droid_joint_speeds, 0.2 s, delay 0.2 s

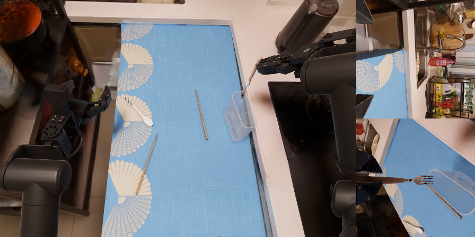R joints -49 -41 16 -100 -163 -77 -85, 572 -293 322, 47 46 -76, -69 73 2, 16. L joints -2 9 0 -118 9 42 -6, 591 214 204, 95 -17 -27, -17 -99 3, 108. Camera 148 -1 843, 44 -8 -89, -3 -100 7

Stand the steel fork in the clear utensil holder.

[0.40, 0.18, -0.20, 0.05, 0.00, 0.24, 0.27, 1.00, 0.00, 0.00, 0.00, 0.00, 0.00, 0.00, 0.00, 0.00]
